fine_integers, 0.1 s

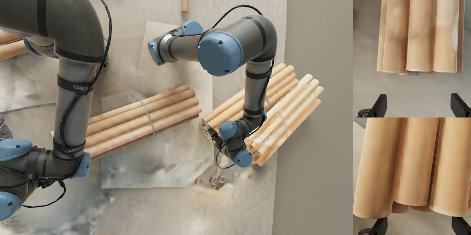R -526 -276 110, 9 -18 -98, -90 -43 0, 88. L -374 484 153, 4 -20 -98, -99 -16 0, 88. Camera -180 260 1061, -18 -34 -92, -22 -90 38
-52617,-27599,10985,25536,-16177,2625,8760,-37410,48437,15326,22835,-19485,2394,8760

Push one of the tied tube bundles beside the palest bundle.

-52206,-28769,11094,25513,-16160,2675,8760,-37417,48436,15329,22836,-19483,2401,8760
